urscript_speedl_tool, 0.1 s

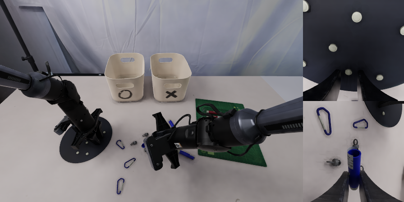R 2 423 265, -56 73 39, -33 -63 70, 12. L -200 475 308, 25 97 -6, 21 1 98, 22. Camera 493, 0 68 74, 100 0 0

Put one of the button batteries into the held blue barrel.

speedl(in_tool([0.022, 0.002, 0.022, -0.07, 0.35, 0.62]), a=5) # right
rq_move(255) # right
speedl(in_tool([0.002, 0.006, 0.000, 0.00, 0.00, 0.00]), a=5) # left
rq_move(204) # left
